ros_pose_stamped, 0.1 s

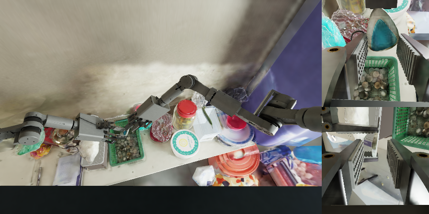R 381 132 331, -18 68 -71, 18 -69 -71, 26. L 367 174 303, 18 -68 -71, -97 -25 -1, 32. Base. Head 0 54. Camera 61 1 943, 58 0 -81, 0 -100 1
right_pose: {position: {x: 0.3813, y: 0.1321, z: 0.3309}, orientation: {x: -0.917, y: -0.118, z: 0.051, w: 0.379}}
right_gripper: {position: 0.0256}
left_pose: {position: {x: 0.3674, y: 0.1738, z: 0.3027}, orientation: {x: 0.730, y: -0.566, z: 0.304, w: 0.231}}
left_gripper: {position: 0.0319}
base: {forward: 0.0000, left: 0.0000, turn_left: 0.000}
head: {pan: 0.000, tilt: 0.947}

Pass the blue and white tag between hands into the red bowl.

right_pose: {position: {x: 0.3784, y: 0.1376, z: 0.3271}, orientation: {x: -0.916, y: -0.121, z: 0.050, w: 0.380}}
right_gripper: {position: 0.0281}
left_pose: {position: {x: 0.3674, y: 0.1737, z: 0.3027}, orientation: {x: 0.730, y: -0.566, z: 0.305, w: 0.232}}
left_gripper: {position: 0.0000}
head: {pan: 0.000, tilt: 0.946}
